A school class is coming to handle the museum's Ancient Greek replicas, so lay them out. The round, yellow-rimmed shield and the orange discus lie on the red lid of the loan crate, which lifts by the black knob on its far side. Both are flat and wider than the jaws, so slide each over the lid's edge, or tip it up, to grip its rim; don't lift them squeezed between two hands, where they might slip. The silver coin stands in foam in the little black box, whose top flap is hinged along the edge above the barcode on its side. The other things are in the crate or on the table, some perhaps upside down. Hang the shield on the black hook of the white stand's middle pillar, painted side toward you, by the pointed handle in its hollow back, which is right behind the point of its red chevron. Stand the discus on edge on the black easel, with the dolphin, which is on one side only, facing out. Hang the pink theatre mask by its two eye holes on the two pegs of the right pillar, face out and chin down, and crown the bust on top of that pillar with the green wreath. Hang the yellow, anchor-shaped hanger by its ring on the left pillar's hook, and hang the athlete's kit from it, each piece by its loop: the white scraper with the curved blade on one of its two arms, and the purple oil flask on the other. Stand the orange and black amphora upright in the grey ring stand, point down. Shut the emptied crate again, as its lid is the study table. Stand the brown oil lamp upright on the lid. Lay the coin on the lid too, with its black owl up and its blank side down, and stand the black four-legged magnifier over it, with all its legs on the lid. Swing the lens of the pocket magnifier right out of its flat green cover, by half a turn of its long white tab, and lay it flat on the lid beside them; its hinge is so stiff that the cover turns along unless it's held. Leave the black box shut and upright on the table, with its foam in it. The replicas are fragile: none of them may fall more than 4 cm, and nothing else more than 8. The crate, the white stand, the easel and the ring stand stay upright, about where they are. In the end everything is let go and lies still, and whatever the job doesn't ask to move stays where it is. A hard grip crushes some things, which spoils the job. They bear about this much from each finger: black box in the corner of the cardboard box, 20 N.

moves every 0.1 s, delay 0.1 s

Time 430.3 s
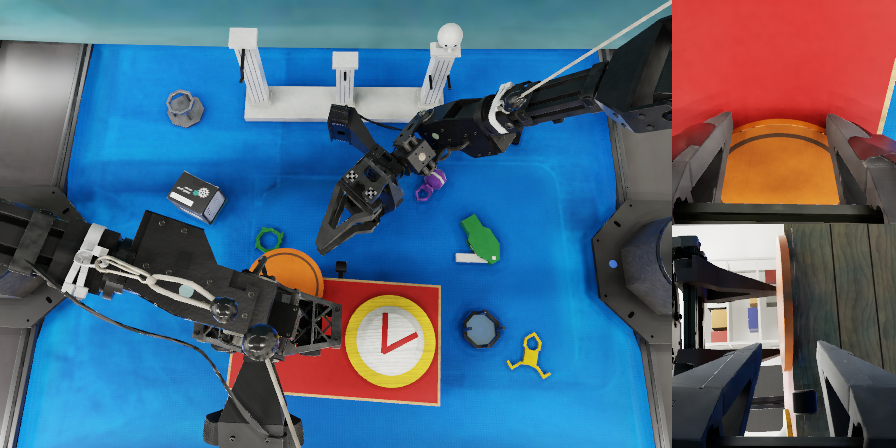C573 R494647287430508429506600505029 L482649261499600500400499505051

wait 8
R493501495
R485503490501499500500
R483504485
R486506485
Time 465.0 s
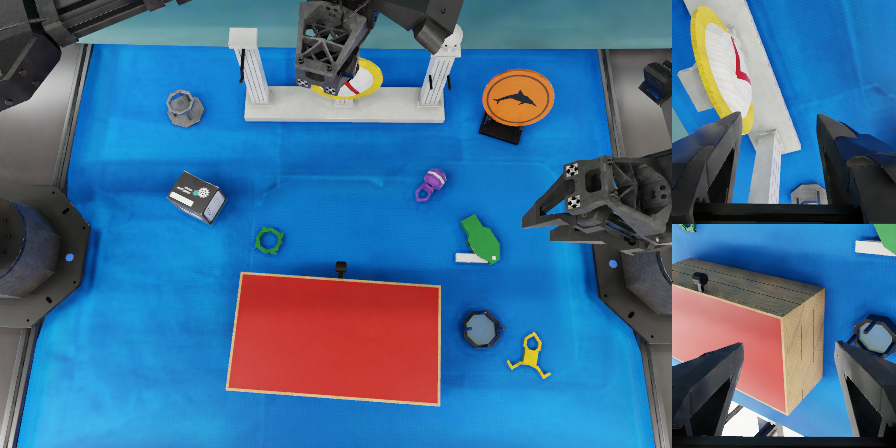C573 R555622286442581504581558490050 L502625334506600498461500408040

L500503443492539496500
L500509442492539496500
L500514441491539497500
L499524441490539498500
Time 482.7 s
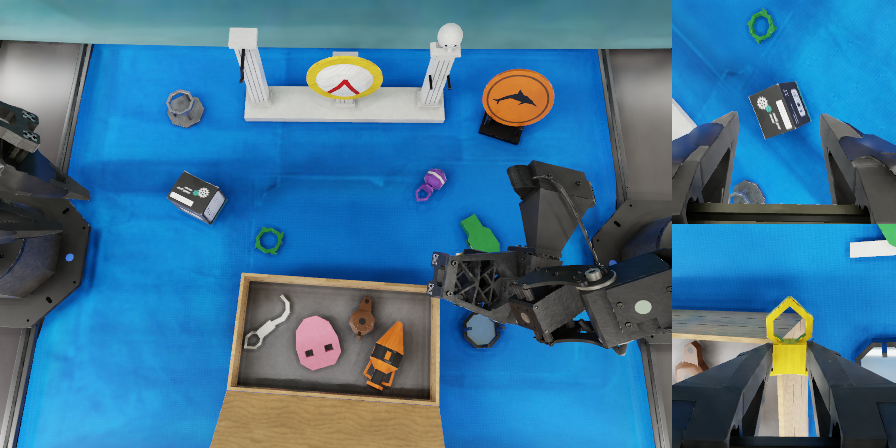C573 R535639277474592531595530491017 L433614288557582492430543444044

R446472539524494501490 L499502499
R445476541525495500490 L499502499
R444482542526496497490 L499502499
R443485542527496496490 L499502499
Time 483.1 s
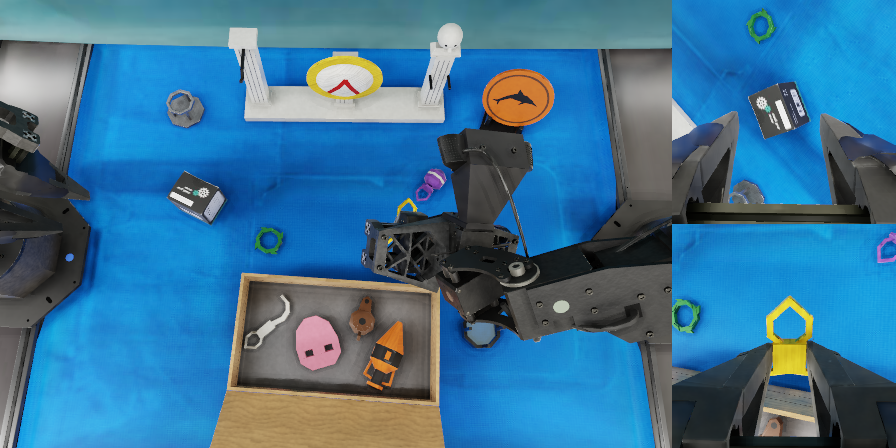C573 R517631291472580553595529506017 L433614287557582491430543443044

R444491543528497494490
R444494542528498493490
R444498542528499493490
R445499541527499493490
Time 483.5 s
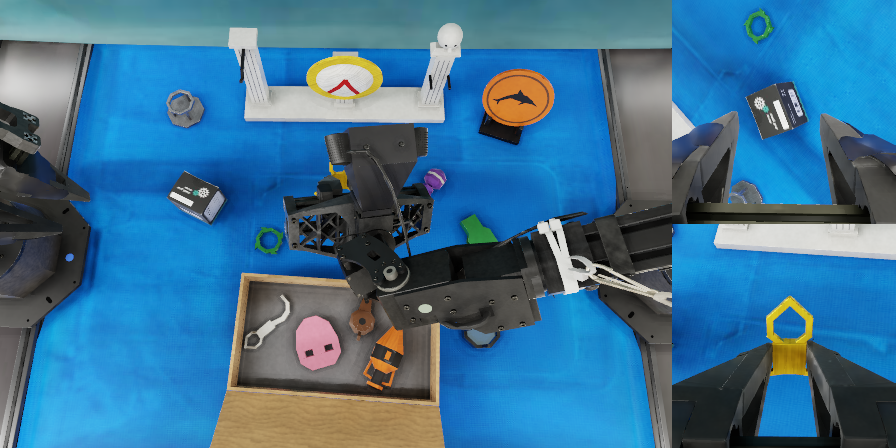C573 R498631306477561576597515517017 L433614287557582491430543443044

R445500541527500495490
R446500542526501496490
R449499542525502499490
R452497541524503502490
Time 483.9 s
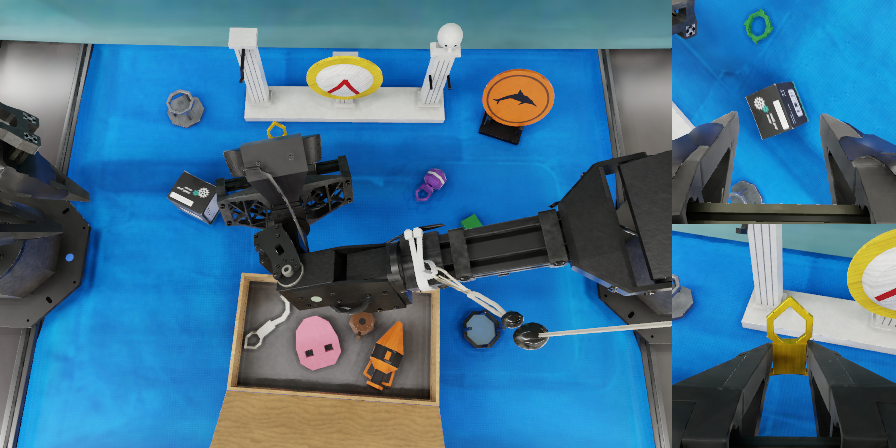C573 R479636321482537591598499519017 L433614287557582491430543443044

R468494538516502504490
R482492534510501504490
R492487520505500503490
R495484507503499503490
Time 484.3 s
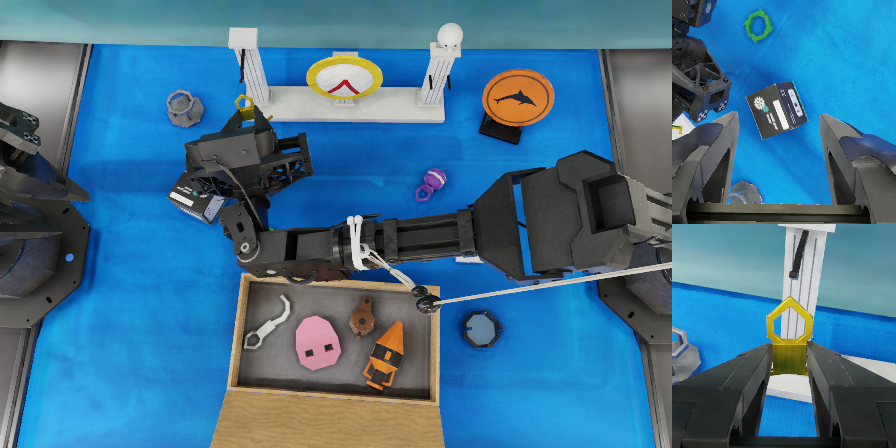C573 R470641334485521597599496516017 L433614287557582491430543443044

R496482498502498503490
R495482495502498503490
R496482495501498503490
R497483495501499503490
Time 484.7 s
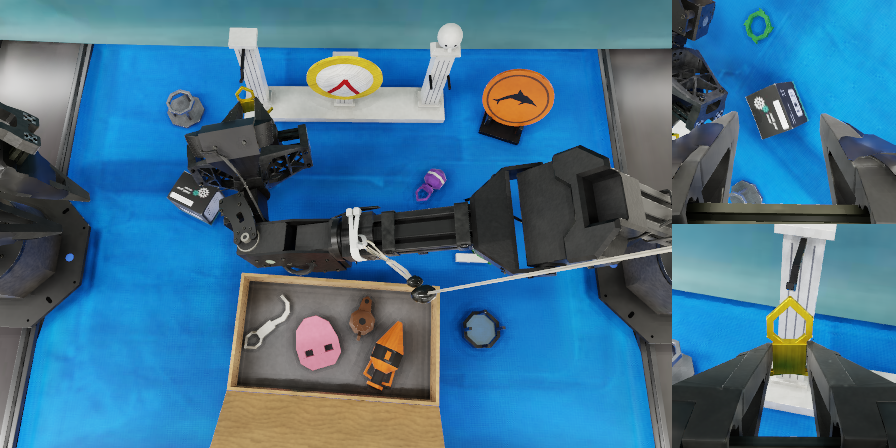C573 R470641336485520597599495516017 L433614287557582491430543443044

R497482495501499503490
R497482495501499503490
R497484496501499503490
R498487497
R499491499
R499495500
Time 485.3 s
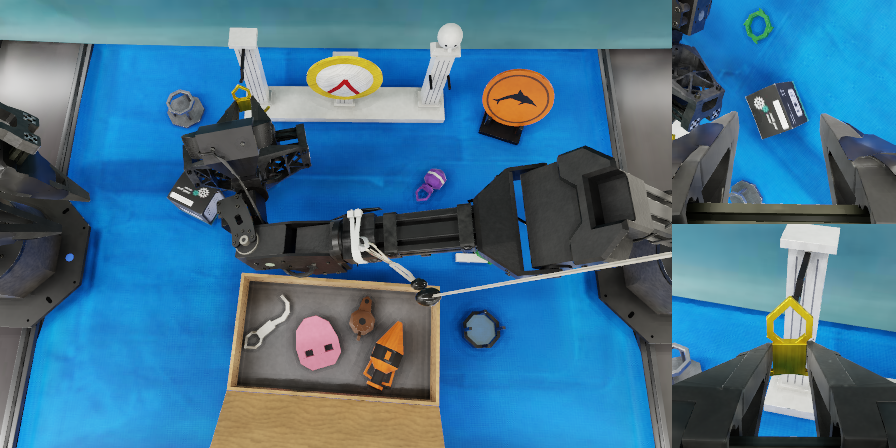C573 R469638335484519597598497517017 L433614287557582491429543443044

R500498501
hold
hold
hold
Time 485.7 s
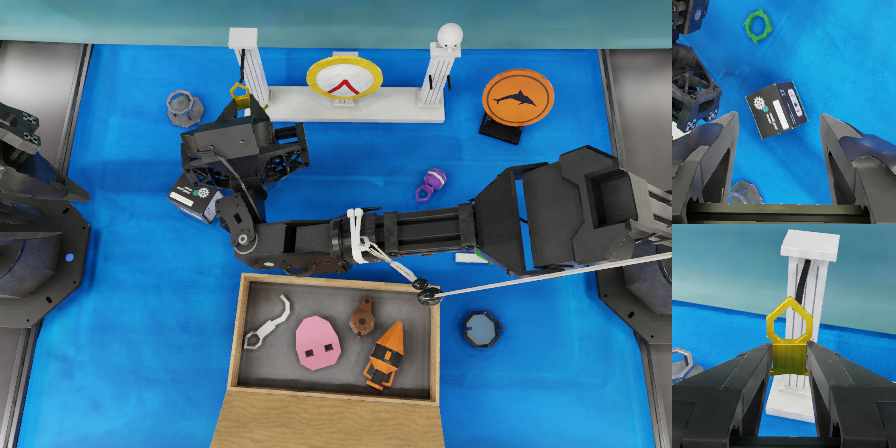C573 R469637335484519597599497517017 L433614287557582491429543443044

hold
R502499505497499500490
R503498510495498500490
R502499508496499500490
R502502506
R502505506
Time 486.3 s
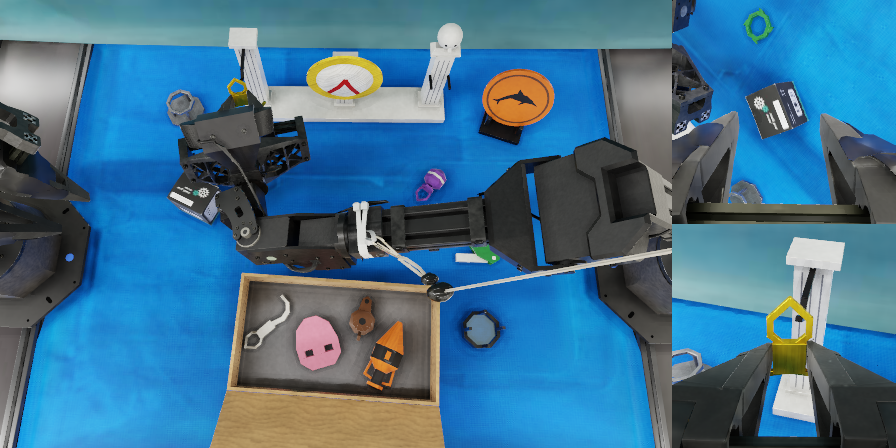C573 R468635335481522596598500520017 L433614287557582491429543443044

R502504505
R502504505
R502504505
R502504505
R501504504
R501503503
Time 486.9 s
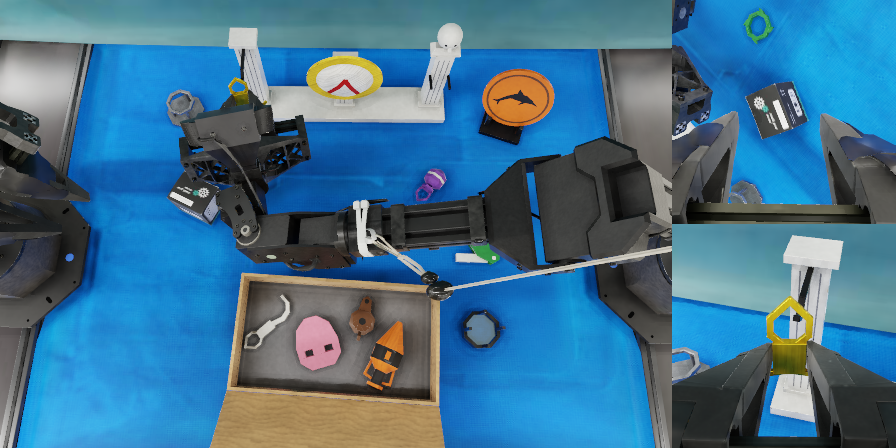C573 R469635335481523596598499519017 L432614287557582491429543443044

R501503502
R500503500
R500503500
R500503500
R500503500
R500503500
R500503500
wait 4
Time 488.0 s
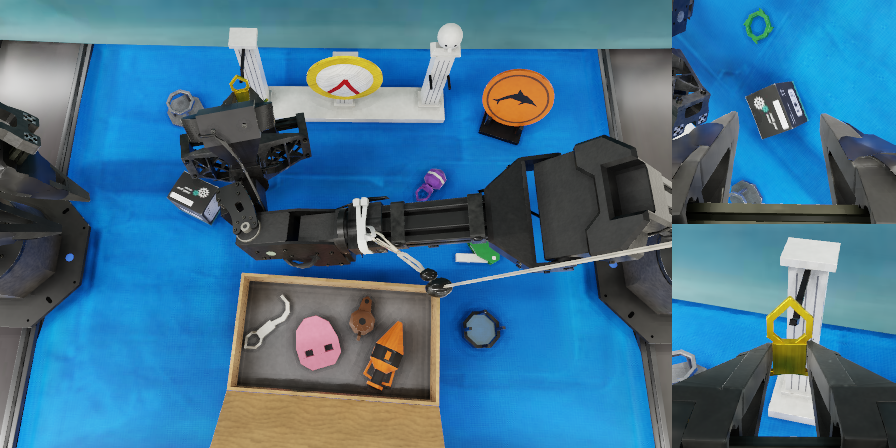C573 R469635336482523596598499519017 L432614287557582491429543443044

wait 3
R500501502
R501503505
R502505507
R502506507
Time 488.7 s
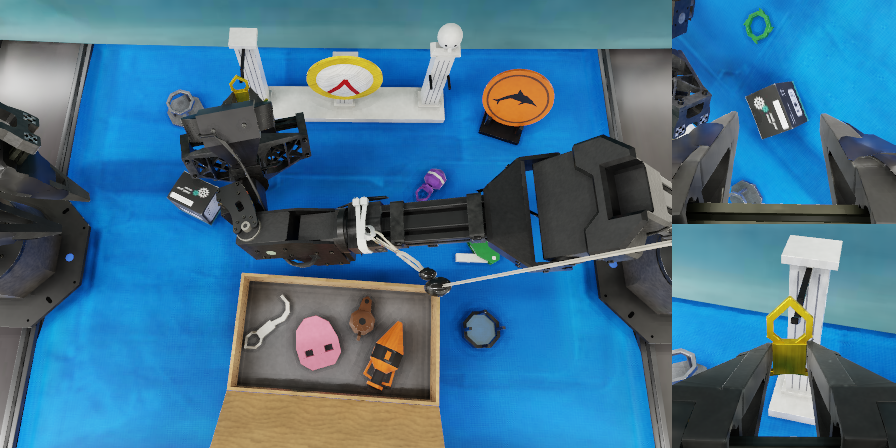C573 R469636337481523595598499519017 L432614287557582491429543443044

R502506506
R502506505
R502507504500500499490
R503509505
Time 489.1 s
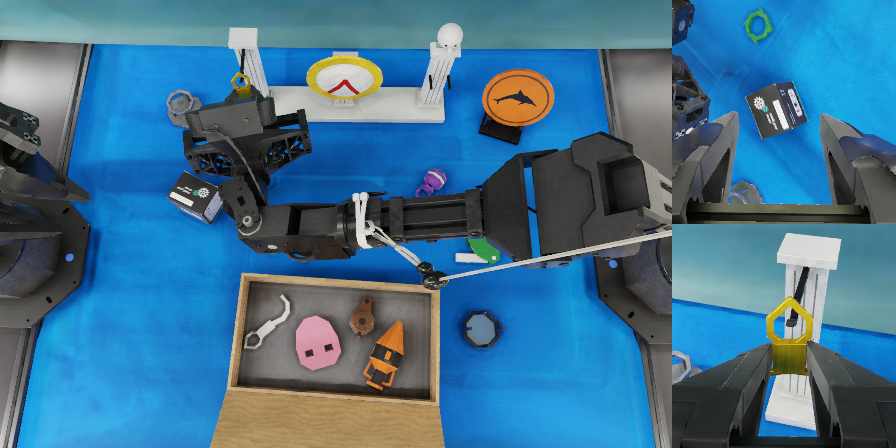C573 R469637338482523596598499519017 L432614287557582491429543443044

R503510506
R503509506
R500503502
R498497499500500501490
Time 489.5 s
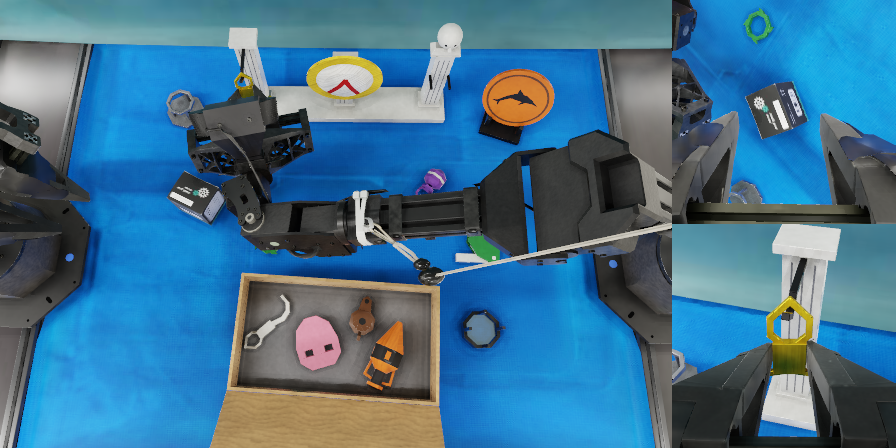C573 R469639340482523595598499519017 L432614287557582491429543443044

R498497499
R499498499
hold
hold
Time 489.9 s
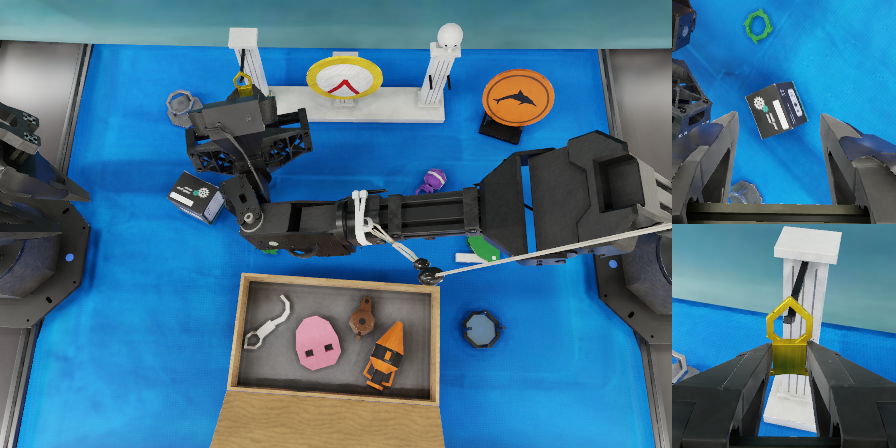C573 R469639340482523596598499519017 L432614287557582491429543443044

R500500499500500500521
R500500499500500500521
R500500499500500500516
hold
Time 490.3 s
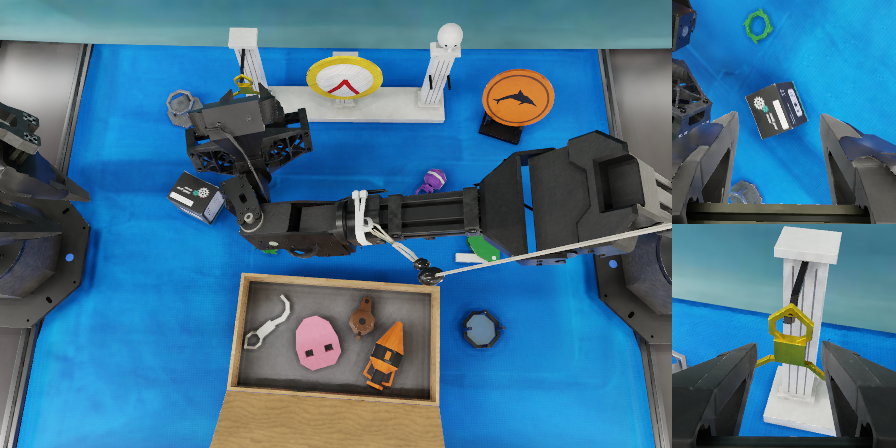C573 R469639340482523596598499519035 L432614287557582491429543443044

hold
hold
hold
hold
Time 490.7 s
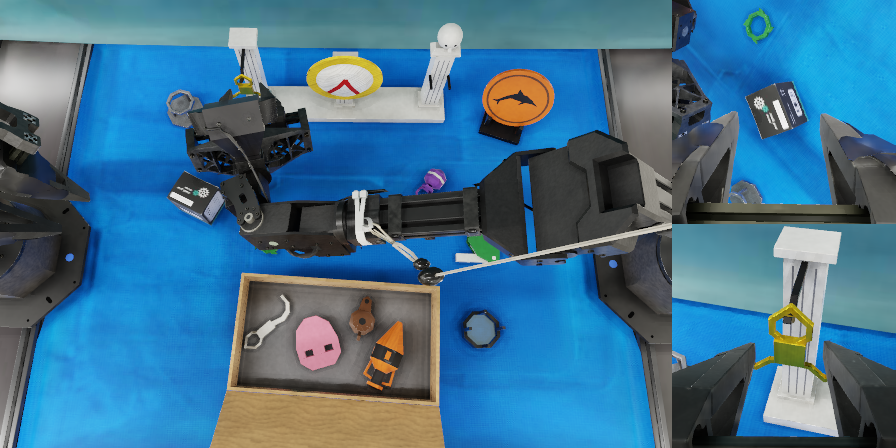C573 R469639340482523596598499519037 L432614287557582491429543443044

hold
hold
hold
hold
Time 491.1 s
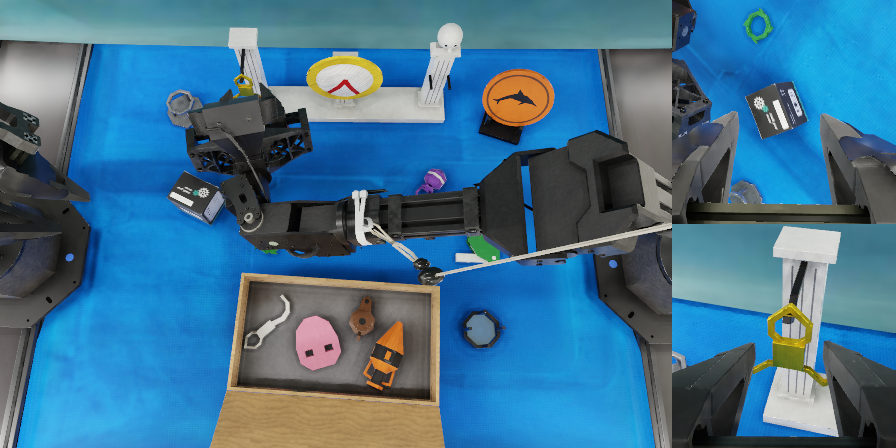C573 R469639340482523596598499519037 L432614287557582491429543443044

R502497486 L507504496498494502475
R505494473500499499500 L513507493496488505475
R509491464499498498500 L519510488496486506485
R512485461497498499500 L523508489497484505500
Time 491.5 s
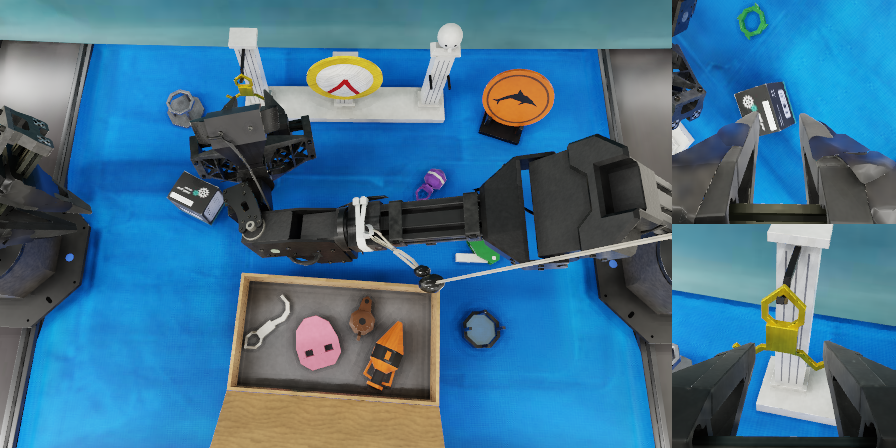C573 R471640336483524596598497518037 L435617286553584494435536433020

R528480464490497498500 L527508488497480505500
R545481470484496495500 L529510487496477506500
R555480472480496495500 L533513484495473507500
R559483471478496495500 L536516483494470508500
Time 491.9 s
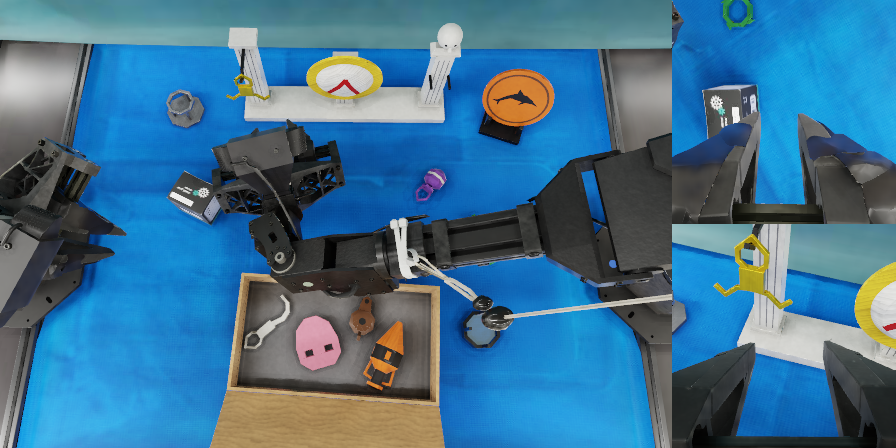C573 R482637324481537591597494523037 L443622281545589501455524414019

R561486468477495497500 L538517482493468508500
R561488467477495499500 L539518481492466509500
R561489467477495501500 L539517481492465509500
R561492468477496503500 L538517480492465509500
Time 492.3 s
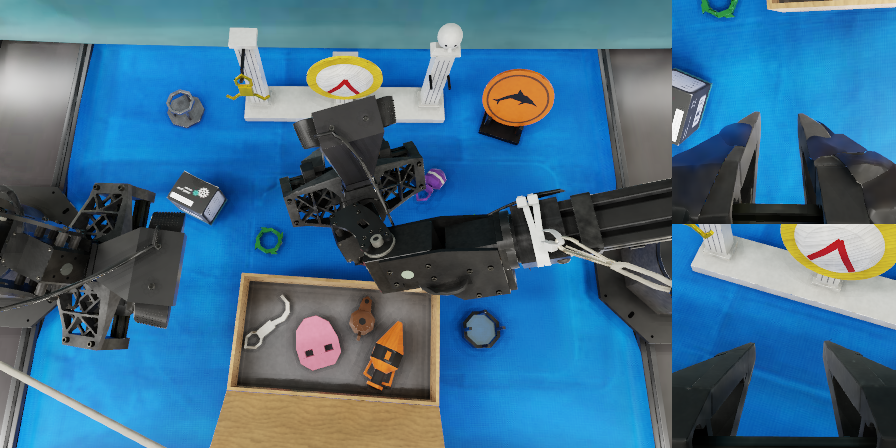C573 R503631314479561576596498528037 L455631275529595508494510401019

R561493468477495504500 L538518481491465510500
R561494467477495506500 L538517482491465509500
R560495467476495508500 L538517483491464509500
R559496467476495509500 L538518483491463509500
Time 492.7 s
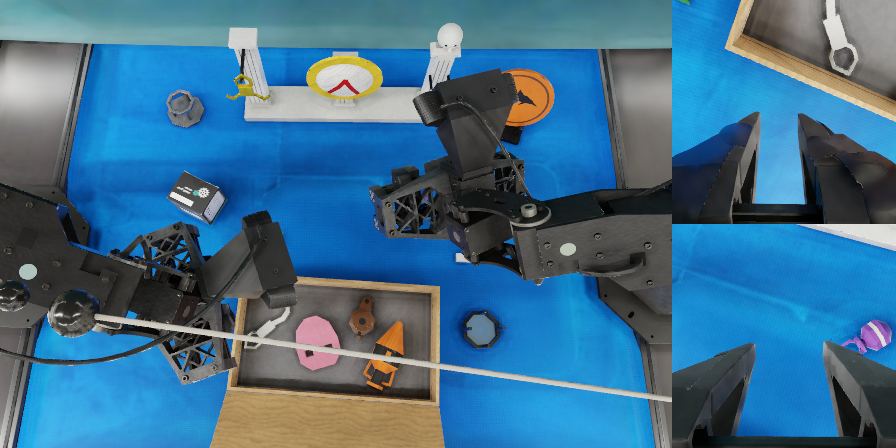C573 R524627303470578556594514531037 L467640267510599507539502408019

R559498467476494512500 L530526488493472507500
R558498466477494514500 L521533492495482504500
R553499468478493517500 L511520497497491501500
R549500470479493517500 L505503499499497498500
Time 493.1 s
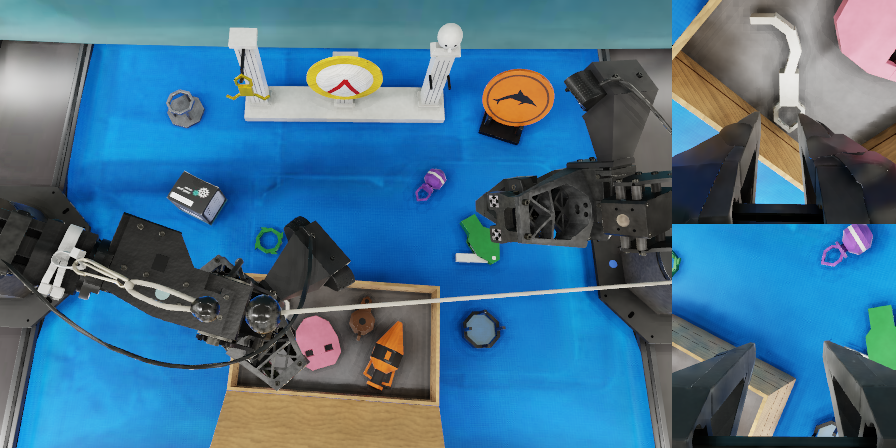C573 R545622292452582530587541529037 L475653262497600501566503425019

R528503481487495510500 L504493502500499497500
R509504490495497503500 L504491502
R499507495 L503491502
R498509497500499497500 L503491503
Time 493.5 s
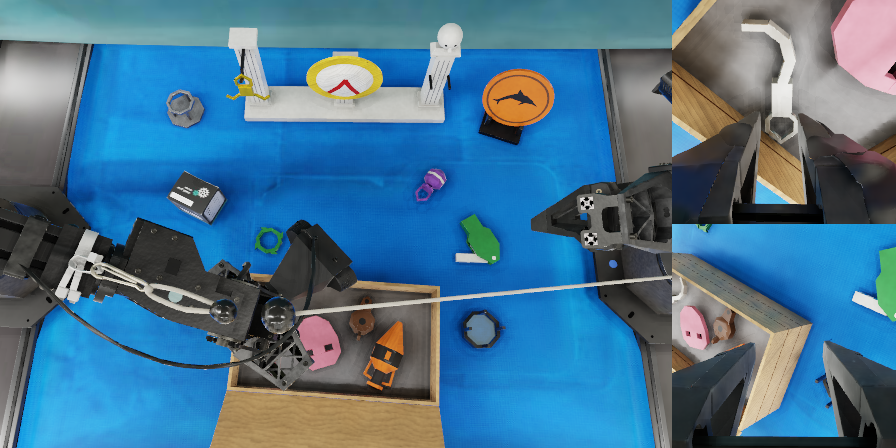C573 R555620287438577516578557525037 L476654262497600500567502426019

R498509497500499497500 L503491503
R498509497500499497500 L503491502
R498509498500499497500 L503491502
R497510498500499497500 L502494501
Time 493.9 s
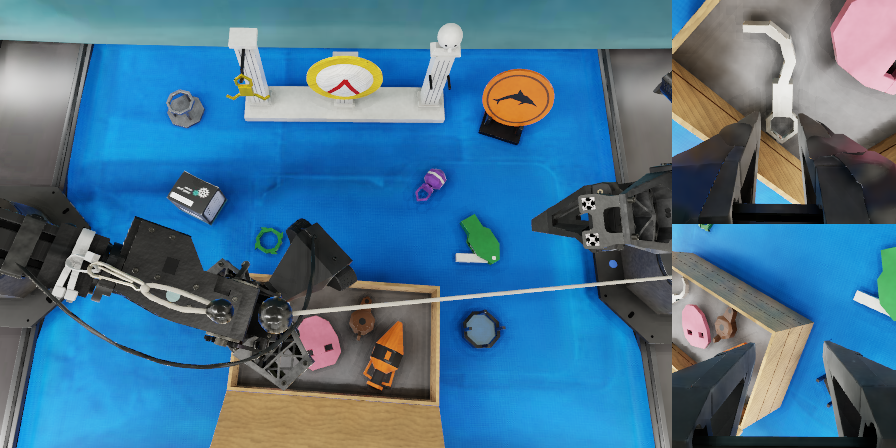C573 R555620287438577516578557526037 L476653262498600500567502426019

R498507498 L502497501
R499505499 L501498500
R500503499
hold
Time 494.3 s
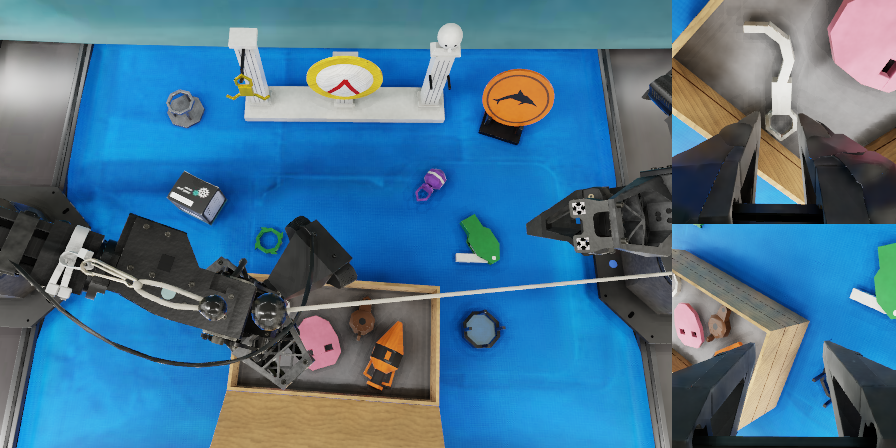C573 R554622286440578516579556526037 L476652262499600500567501426019

hold
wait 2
L497513500500501501500
L495523499500501502500
L493525500501501503500
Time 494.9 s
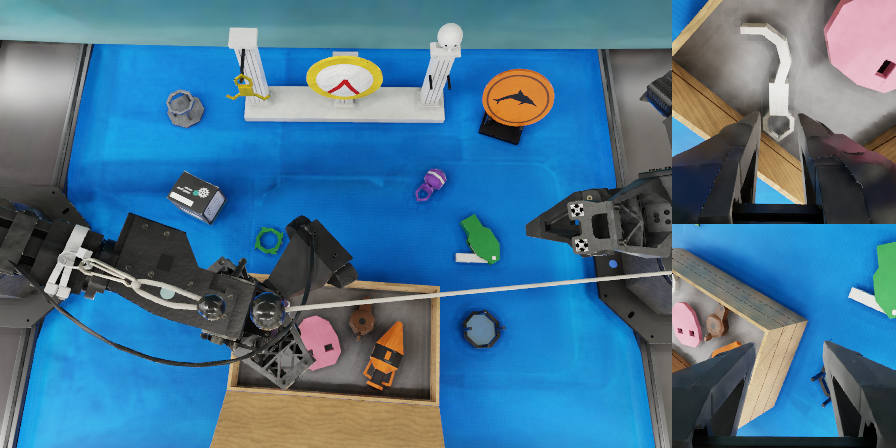C573 R554622286440578516579556526037 L477653262500600500567500426019

L492524501501501504500
L492520500501501503500
L493518500501501503500
L495512500500501502500
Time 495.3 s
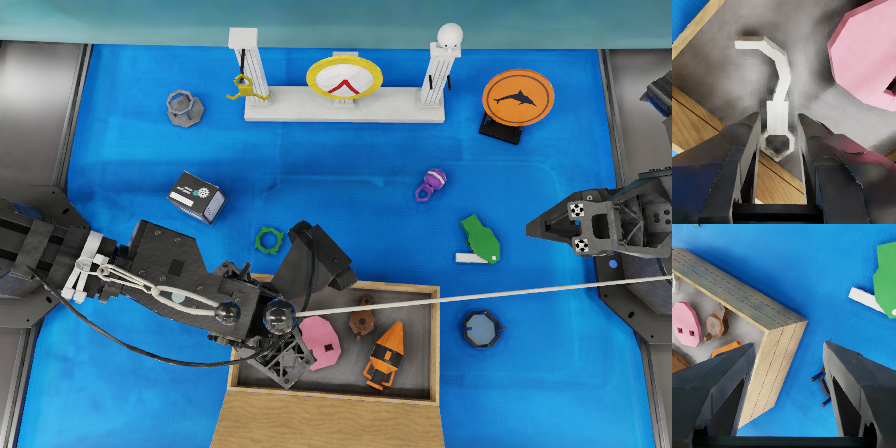C573 R554622286440578516579556526037 L477657262500600500567500426019

L498507501500500501500
L498506501
L496507500
L496506500
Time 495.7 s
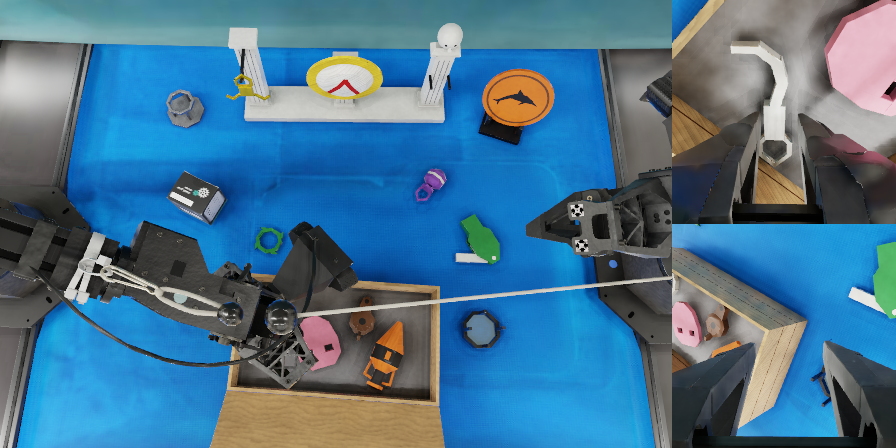C573 R554622286440578516579556526037 L477658262501600500567499426019

L496506500
L496507501
L496506500
L496506500
L497505501
L497504500
L497503500
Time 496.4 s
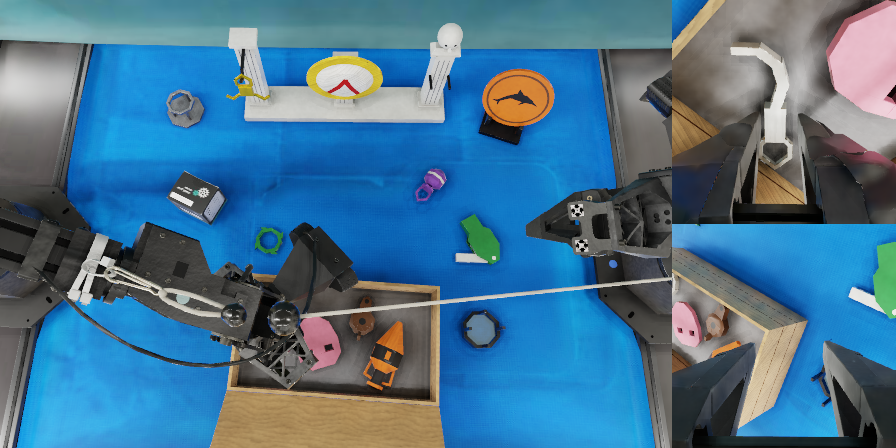C573 R554622286440578516579556526037 L477659262500600500567500426019

L497503501
L497503500
L497502500
L498502500
L498502500
L498502500
L498502500
L498502500
L498502500
L498502500
L498502500
L498502500
L498502500
L498502500
L498502500
L498502500500500501482
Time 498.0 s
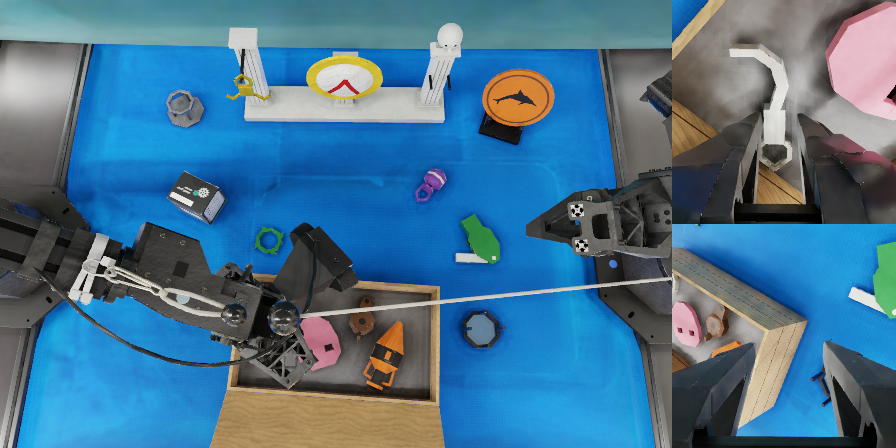C573 R554622286440578516579556526037 L477659262501600500567500426018

L498502500500500501482
L499501500500500501490
L500500500500500500490
L499501500500500501490
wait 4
L502480499500500499490
L503460498
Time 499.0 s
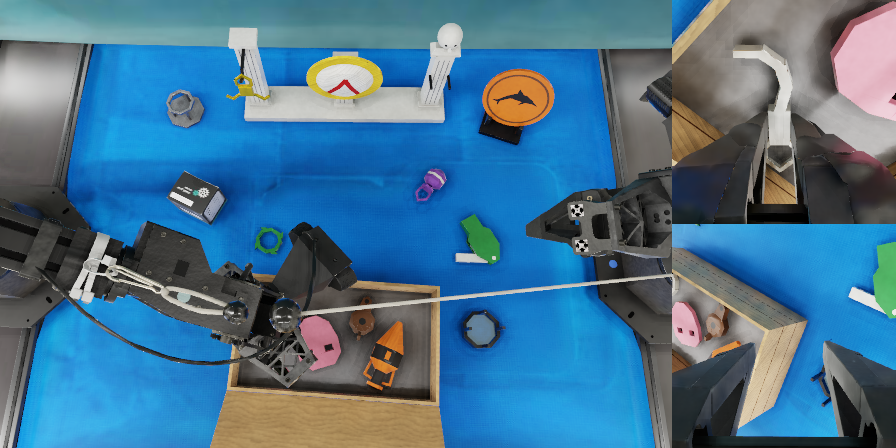C573 R554622286440578516579556526037 L477659262499600500567500426011

L503446503498497497490
L504438508495495494490
L496439521488486491490
L490441533482478488490
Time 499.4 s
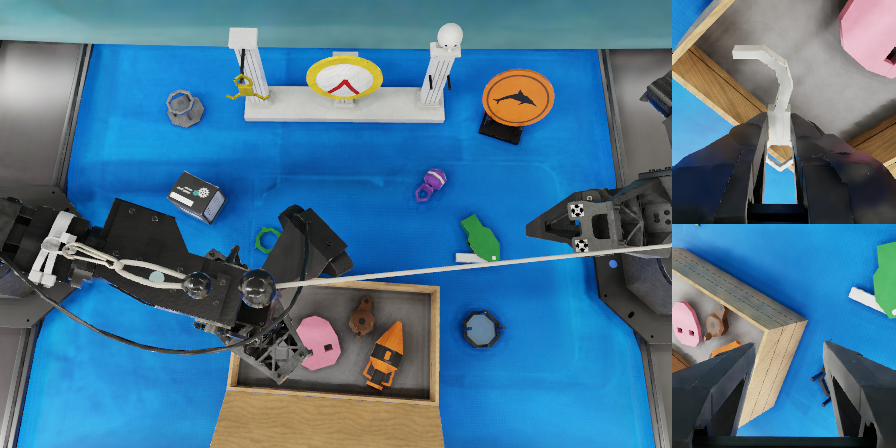C573 R554622286440578516579556526037 L475646264498600496570499429011

L489442541479473484490
L490441541479472482490
L491441540480472479490
L491441540481472477490
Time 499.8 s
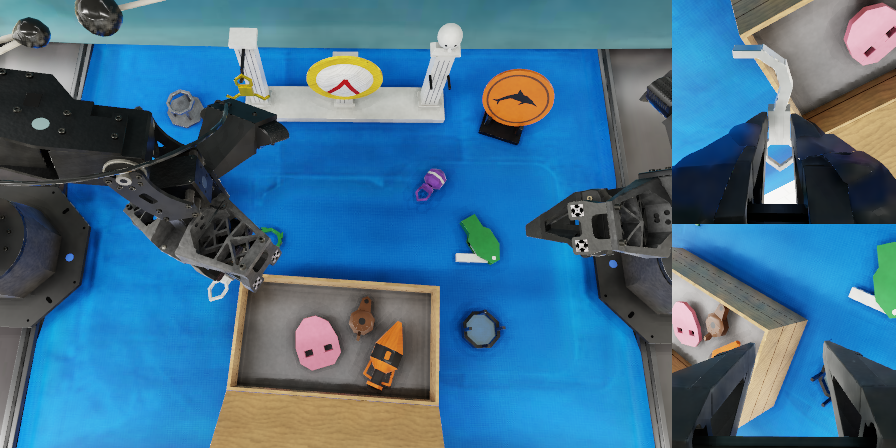C573 R554622286440578516579556526037 L470627278518595475586472458011

L491447543482470477490
L490452545483469477490
L489466547482467480490
L489477549482466482490
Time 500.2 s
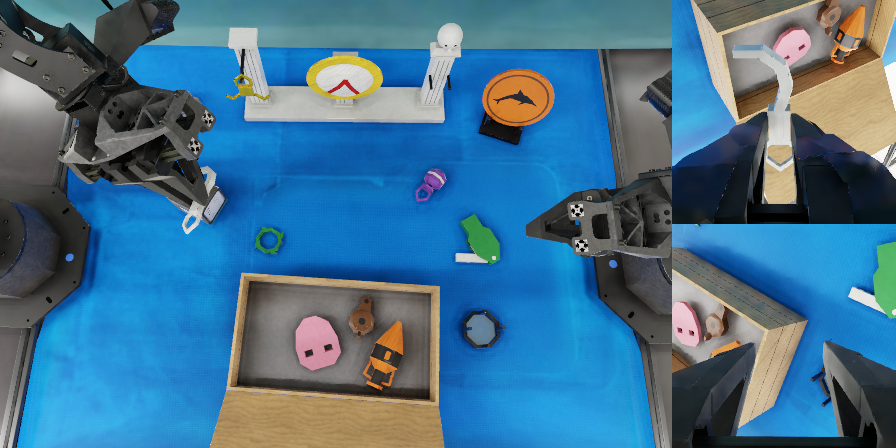C573 R554622286440578516579556526037 L465611293551580468584446500011

L489495549480466486490
L489507549478466489490
L489523547475467493490
L489533546473468495490
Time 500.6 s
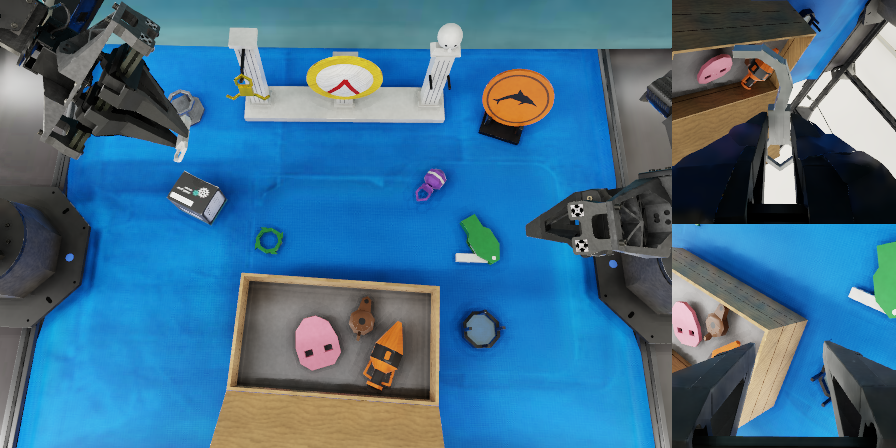C573 R554622286440578516579556526037 L459611309573564476566441547011

L489542543471470497490
L489545542470470498490
L489545541470470498490
L489545541470470498490
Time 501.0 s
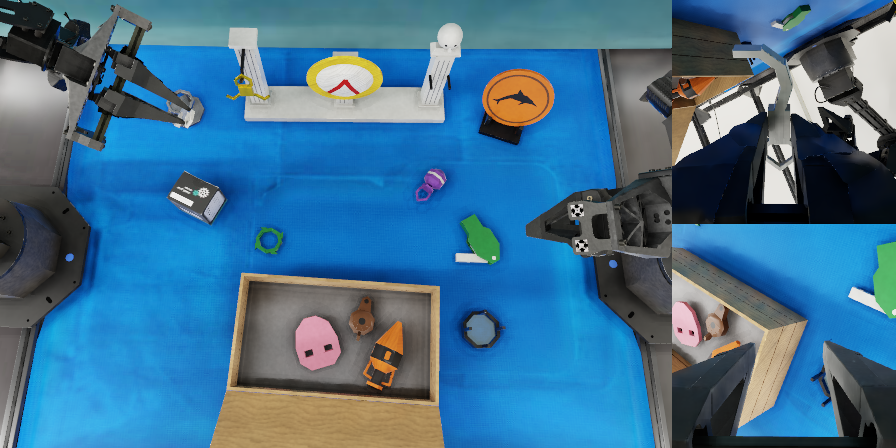C573 R554622286440578516579556526037 L455627324582555484540464585011

L490546541471471498490
L492547540473472498490
L507534531483481498490
L521522522493489498490
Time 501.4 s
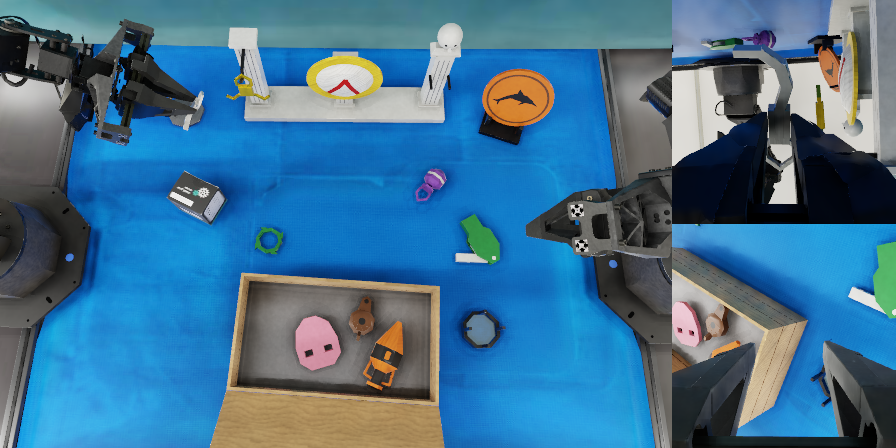C573 R554622286440578516579556526037 L451644337587550495508496600011

L519509511499496498490
L510500506
L504497505
L503496506
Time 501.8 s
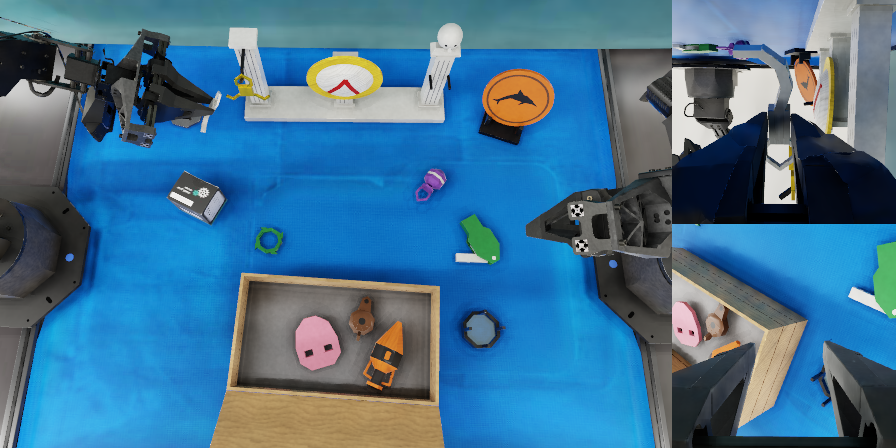C573 R554622286440578516579556526037 L455649339587549497503501600011

L502496506
L502496506
L502496505
L502496505
L502497505
L502497504
L501498502
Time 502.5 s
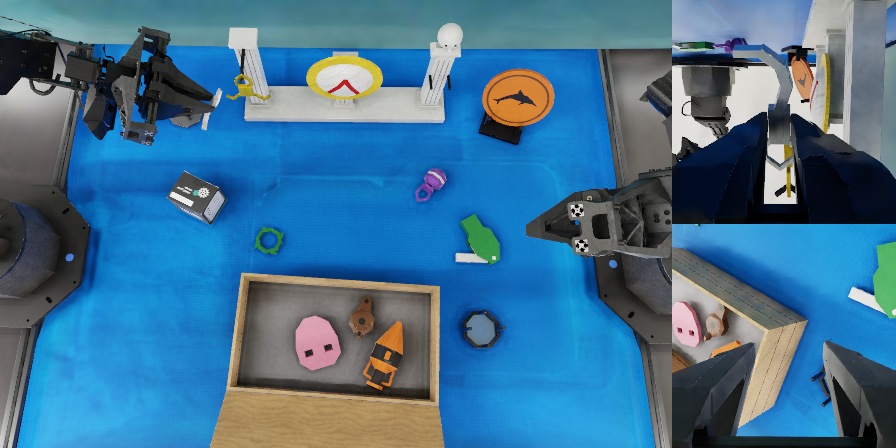C573 R554622286440578516579556526037 L456648340588548498502500600011

hold
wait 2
L505501503500500498490
L510502506501500496490
L507503502
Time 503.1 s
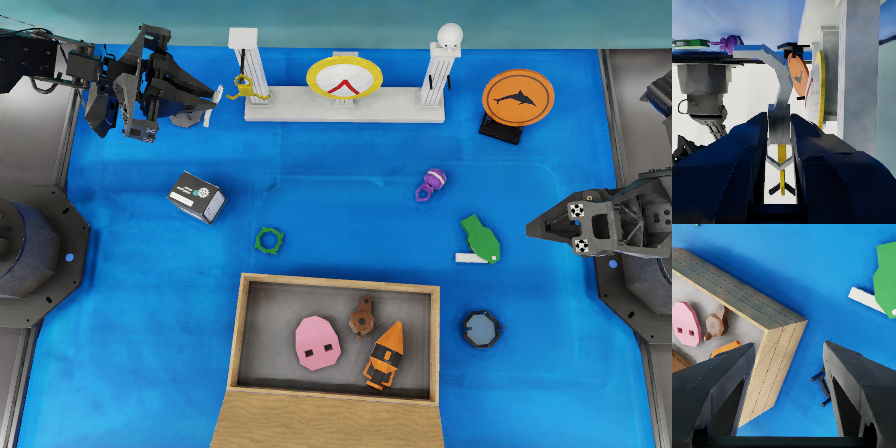C573 R554622286440578516579556526037 L457648341588547499501499600011

L503502497499500499490
L501501496
L500502496
L500501496
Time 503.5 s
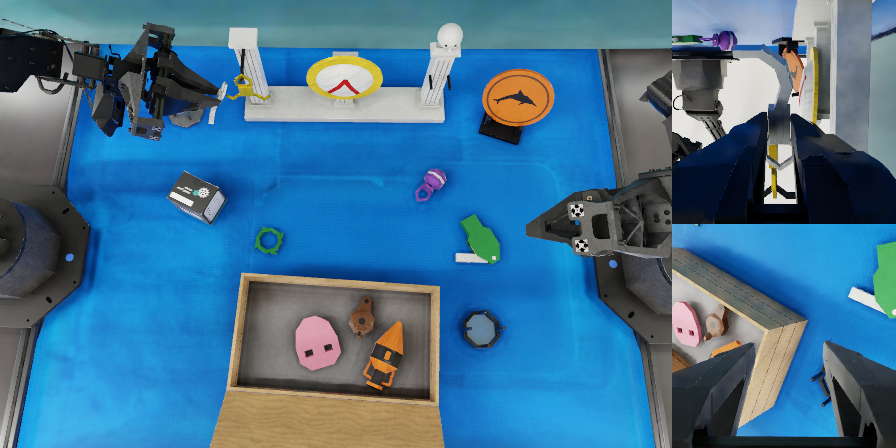C573 R554622286440578516579556526037 L458649342589545500501499600011

L500501496
L500501496
L500501496
L500501496
L500502497
L500501498
hold
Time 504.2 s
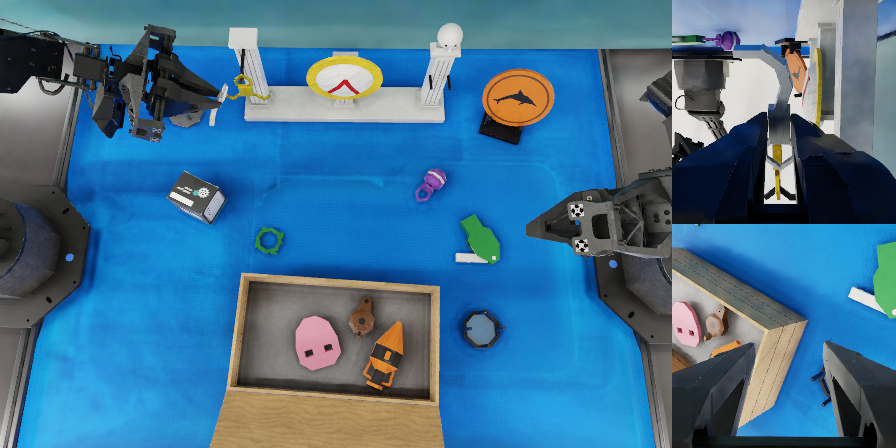C573 R554622286440578516579556526037 L458649341589546499501499600011

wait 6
L502501500
L504502500
L505502501
L504502502
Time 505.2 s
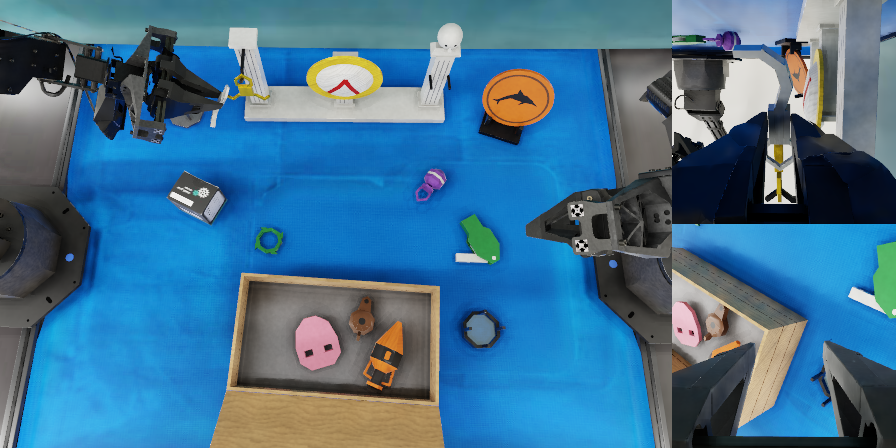C573 R554622286440578516579556526037 L458649341589546499501500600011

L504501503
L505500504502501499490
L506501504
L505502505
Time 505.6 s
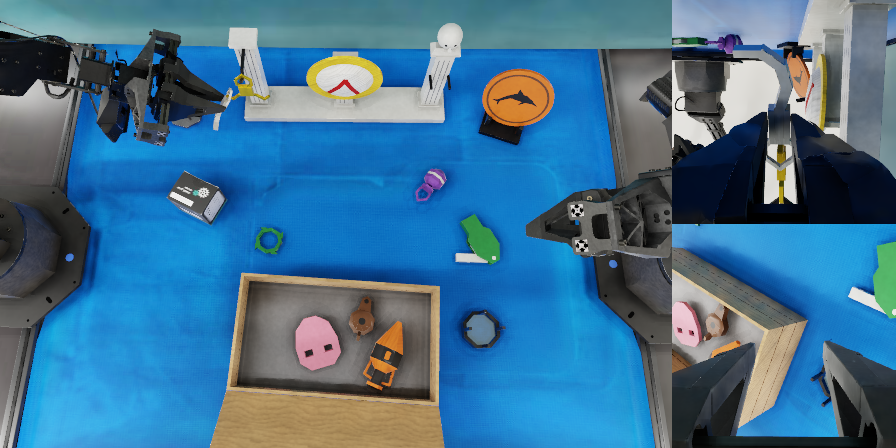C573 R554622286440578516579556526037 L459650341589546499501501600011

L506502504
L505503504
L503502503
L501500502501500500490
